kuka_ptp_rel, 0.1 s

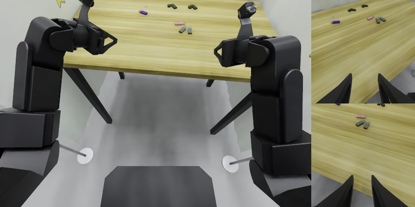R joints -19 15 8 -116 -20 -2 79, 584 -187 99, 77 20 -60, 26 -97 1, 30. L joints 27 -21 -5 98 43 -26 -67, 632 173 107, 66 -55 -50, -64 -77 0, 42. Torso joints 140. Base. Camera 219 23 395, 50 -1 -87, 0 -100 1

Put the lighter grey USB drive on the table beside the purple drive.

R: GRIP(30.8)
L: GRIP(41.9)
SET_base({forward 4.8, left 0.8, turn_left 0.00})
